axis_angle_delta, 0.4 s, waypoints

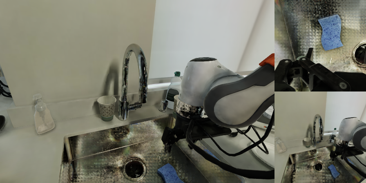R 416 254 15, 0 0 -100, 18 98 0, 88. Camera 140 570 416, 83 -37 -41, -38 -92 6

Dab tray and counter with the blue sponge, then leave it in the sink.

position: 0.2 0.2 0.0; rotation: 0.08 -0.13 -0.99 0.1
